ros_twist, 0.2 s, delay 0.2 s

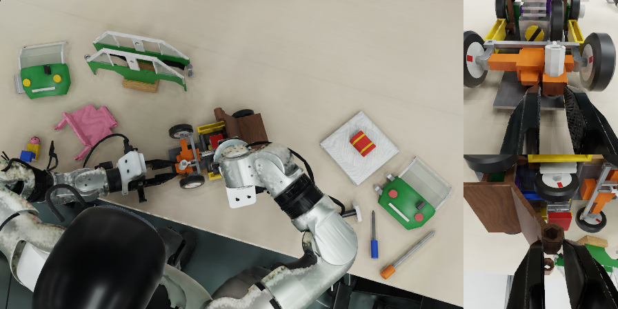R 301 -23 129, 40 28 -87, -57 82 0, 16. L 243 79 31, 58 -77 -25, -80 -60 0, 19. Camera 55 -128 928, 28 11 -95, 36 -93 0

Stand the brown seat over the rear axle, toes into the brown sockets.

right_twist: {linear: {x: -0.009, y: 0.012, z: -0.003}, angular: {x: 0.00, y: 0.00, z: 0.00}}
right_gripper: {position: 0.000}
left_twist: {linear: {x: 0.000, y: 0.000, z: 0.000}, angular: {x: 0.00, y: 0.00, z: 0.00}}
left_gripper: {position: 0.000}
